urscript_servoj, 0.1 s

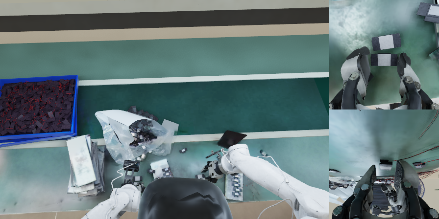R joints -7 -41 -19 -85 133 45 -16, 388 -165 20, -6 46 -88, -99 -14 0, 31. L joints 77 -58 -45 -115 65 45 -67, 342 149 13, 44 -4 -90, -8 -100 0, 42. Camera 76 20 1224, 48 1 -88, 3 -100 1
servoj([-0.1186, -0.7154, -0.3331, -1.4866, 2.3231, 0.7933, -0.2765]) # right
rq_move(189) # right
servoj([1.3474, -1.0084, -0.7858, -2.0047, 1.1390, 0.7789, -1.1668]) # left
rq_move(165) # left

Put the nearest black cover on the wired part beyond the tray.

servoj([-0.1030, -0.7046, -0.3324, -1.5022, 2.3393, 0.8012, -0.2909]) # right
rq_move(187) # right
servoj([1.3414, -1.0010, -0.7847, -2.0265, 1.1484, 0.7891, -1.1954]) # left
rq_move(255) # left
